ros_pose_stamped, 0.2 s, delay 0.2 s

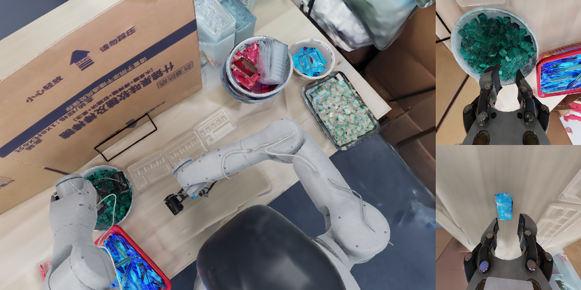R 376 -22 46, 1 0 -100, 100 7 1, 41. L 508 272 123, 0 0 -100, -99 17 0, 29. Camera 191 10 1306, 20 -15 -97, -59 -80 0
right_pose: {position: {x: 0.3761, y: -0.0224, z: 0.0460}, orientation: {x: 0.682, y: 0.731, z: 0.001, w: 0.003}}
right_gripper: {position: 0.0413}
left_pose: {position: {x: 0.5084, y: 0.2720, z: 0.1229}, orientation: {x: -0.645, y: 0.765, z: -0.001, w: 0.000}}
left_gripper: {position: 0.0287}

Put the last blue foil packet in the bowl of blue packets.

right_pose: {position: {x: 0.3735, y: -0.0196, z: 0.0411}, orientation: {x: 0.682, y: 0.732, z: 0.001, w: 0.002}}
right_gripper: {position: 0.0423}
left_pose: {position: {x: 0.5083, y: 0.2722, z: 0.1228}, orientation: {x: -0.644, y: 0.765, z: -0.001, w: 0.001}}
left_gripper: {position: 0.0286}
